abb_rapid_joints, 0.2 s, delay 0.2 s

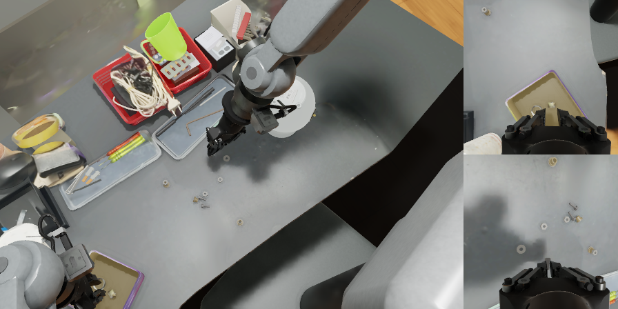R joints 38 70 -119 96 1 -1 -13, 455 -15 44, 17 35 -92, 23 89 39, 8. L joints -6 -20 57 -97 4 10 70, 401 353 108, -2 -10 -99, -97 26 0, 21. Camera 169 229 973, 25 -27 -93, -74 -67 0
T_ROB_R: MoveAbsJ [38.5,69.7,-118.6,96.2,1.2,-0.6,-13.3], vmax, fine, tool0;
T_ROB_R: g_MoveTo 8.1;
T_ROB_L: MoveAbsJ [-5.8,-20.1,57.3,-96.9,4.0,10.4,69.7], vmax, fine, tool0;
T_ROB_L: g_MoveTo 21.3;

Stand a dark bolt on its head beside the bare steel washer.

T_ROB_R: MoveAbsJ [25.3,70.5,-113.8,111.0,-38.0,-41.6,-41.2], vmax, fine, tool0;
T_ROB_R: g_MoveTo 0.0;
T_ROB_L: g_MoveTo 21.1;
